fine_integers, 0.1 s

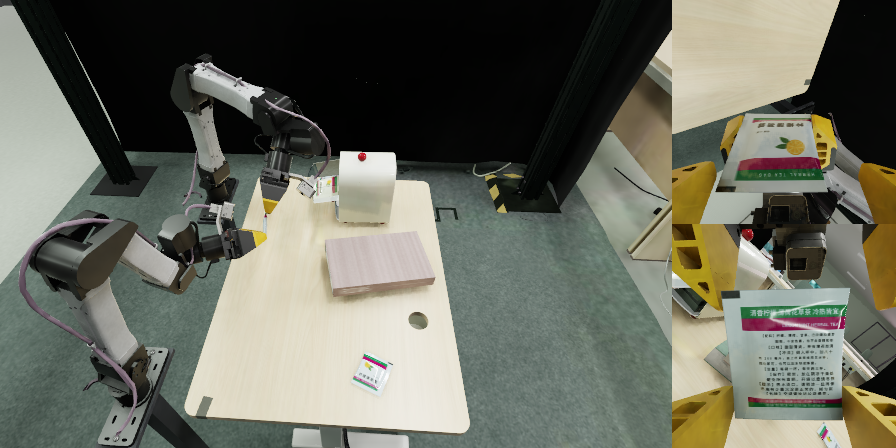R 225 12 174, 93 36 0, 26 -67 69, 68. L 243 57 225, -17 -73 -66, 23 -68 70, 93. Camera 444 -575 836, -5 69 -72, 100 6 0
22522,1241,17397,17219,10972,20088,6756,24326,5728,22491,23024,1807,-3124,9326

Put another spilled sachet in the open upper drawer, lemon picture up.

22522,1242,17391,17218,10973,20086,6454,23743,5929,21550,23218,2156,-3226,9396
